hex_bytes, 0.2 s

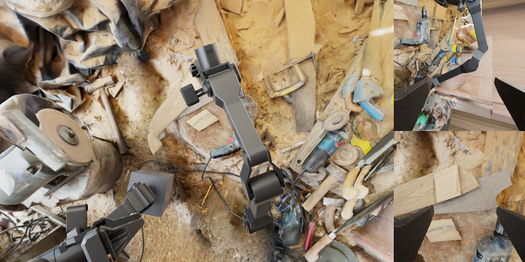R 37 764 244, -10 95 30, 90 -4 44, 86. L -123 498 -127, 85 32 42, 31 -95 10, 86. Camera 903, 0 99 12, 100 0 0

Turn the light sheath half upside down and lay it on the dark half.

8777149A086374C7470007808527A57DA5206DE000
